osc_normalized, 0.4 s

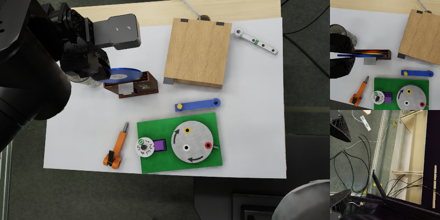R 486 -335 195, 79 22 -57, 27 -96 0, 92. L 301 459 276, 1 0 -100, -99 -14 -1, 5. Camera 147 216 865, 10 17 -98, 3 -99 -17

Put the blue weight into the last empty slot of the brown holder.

[0.000, 0.000, 0.000, 0.000, 0.000, 0.000, -1.00, 0.004, 0.007, -0.055, 0.000, 0.000, 0.000, 1.00]
